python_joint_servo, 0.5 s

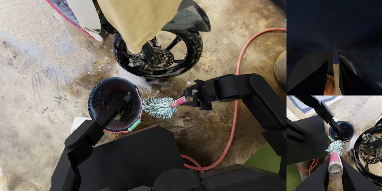R joints -14 98 16 -105 -100 66 49, 262 -336 558, 8 67 -74, 97 -22 -9, 23. L joints 37 7 -87 33 48 -6 -30, 397 -113 23, 16 -37 -92, -84 -53 6, 31. Camera 245 -178 1155, 14 -4 -99, -33 -95 -1
right.servo_j([-0.237, 1.712, 0.286, -1.831, -1.744, 1.144, 0.857])
right.gripper.move(0.023)
left.servo_j([0.651, 0.115, -1.516, 0.570, 0.846, -0.109, -0.526])
left.gripper.move(0.031)

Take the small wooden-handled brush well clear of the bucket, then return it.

right.gripper.move(0.000)
left.servo_j([0.646, 0.120, -1.518, 0.567, 0.844, -0.109, -0.525])
left.gripper.move(0.032)
